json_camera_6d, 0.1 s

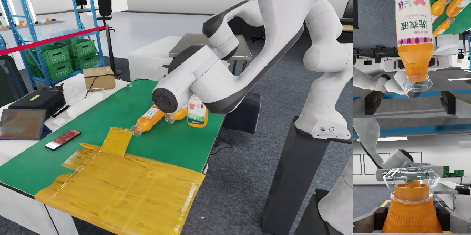R 82 -167 823, -31 56 -77, -95 -14 28, 62. L 70 -166 738, 35 -45 82, -94 -22 28, 78. Camera 639, 0 -86 -51
{"right": {"position": [0.082, -0.167, 0.823], "rotation": [-0.055, -0.817, -0.574, -0.949, -0.136, 0.285], "gripper": 0.062}, "left": {"position": [0.070, -0.166, 0.738], "rotation": [-0.054, 0.865, 0.498, -0.936, -0.218, 0.277], "gripper": 0.078}}

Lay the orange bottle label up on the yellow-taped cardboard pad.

{"right": {"position": [0.088, -0.177, 0.811], "rotation": [-0.004, -0.860, -0.511, -0.952, -0.153, 0.264], "gripper": 0.021}, "left": {"position": [0.071, -0.169, 0.747], "rotation": [-0.008, 0.859, 0.512, -0.951, -0.165, 0.261], "gripper": 0.078}}
